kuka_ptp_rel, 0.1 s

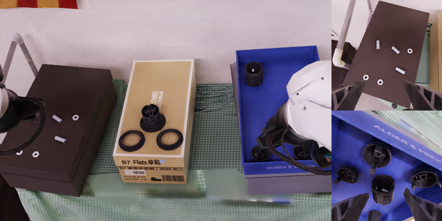R joints 37 -68 -41 -85 -40 -43 21, 564 -47 180, 45 15 -88, -50 86 -11, 53. L joints -61 -68 105 -75 -157 41 -12, 537 442 233, 46 9 -88, 18 -98 0, 57. Camera -2 3 957, 61 18 -78, 11 -98 -14

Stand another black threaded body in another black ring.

R: PTP_REL {A1 -1.40, A2 0.16, A3 0.12, A4 1.66, A5 -0.55, A6 -0.11, A7 -1.92}
R: GRIP(53.4)
L: GRIP(58.0)
